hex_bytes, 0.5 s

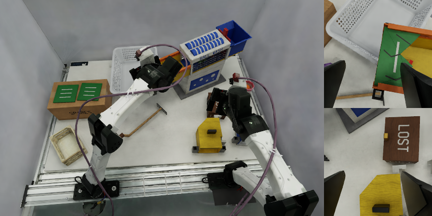R 241 716 445, -6 54 84, 98 20 -5, 84. L -82 659 555, -49 41 77, 82 -8 56, 82. Camera 932, -1 86 51, 100 1 0

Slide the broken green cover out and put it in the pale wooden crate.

8008008008008008000007C38EC8BA70C7D6812014
